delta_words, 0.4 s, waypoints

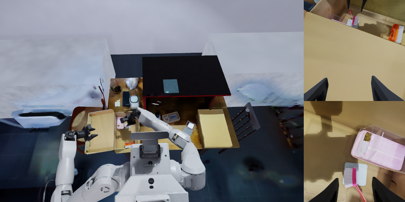R -213 1394 623, -51 86 -9, -39 -13 91, 45. L -450 1290 493, 65 65 40, 51 1 -86, 57. Camera 1491, 1 85 53, 100 -1 0

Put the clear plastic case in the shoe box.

R right 3 up 25 away 1 tipnear 1 cw 1 tipleft 1 open 1 L tipaway 0 open 1
